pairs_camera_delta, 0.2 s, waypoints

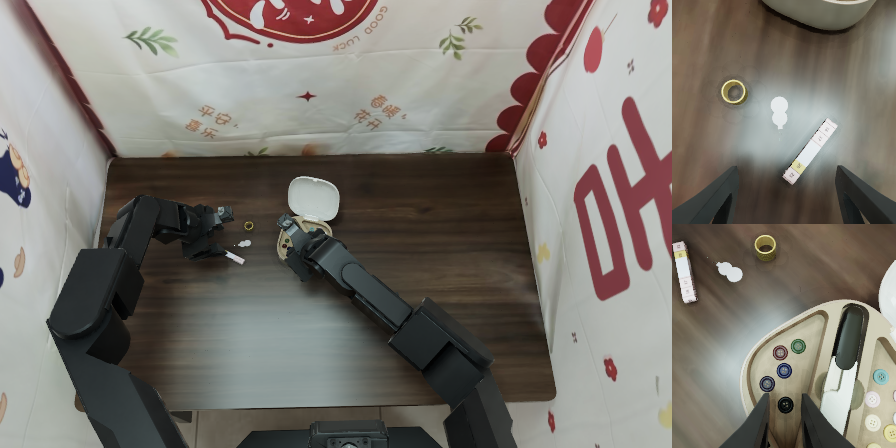R -86 61 1277, -43 -3 90, 69 -66 30, 19. L -257 36 1288, 49 26 83, 20 90 -40, 59. Camera 1254, 1 -40 -91

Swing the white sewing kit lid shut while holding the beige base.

R: position x=+3 y=-8 z=-13 rotation rx=+0.7 ry=-0.1 rz=-0.3 grip=+1 | L: position x=+0 y=+0 z=+0 rotation rx=-0.1 ry=+0.0 rz=+0.3 grip=-1
